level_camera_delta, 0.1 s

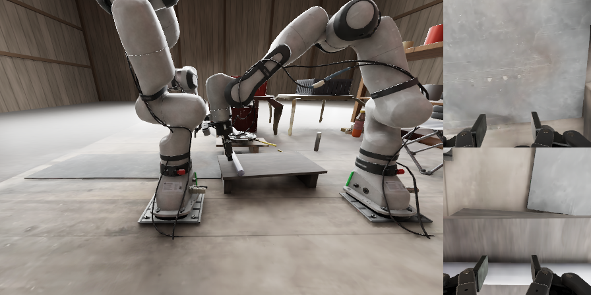R 35 304 728, 18 98 1, -12 1 99, 54. L -175 254 902, -2 98 -21, 100 0 -8, 55. Camera 436, 0 33 94, 100 0 0

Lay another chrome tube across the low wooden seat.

R497508502501500500501 L500500500500500500501
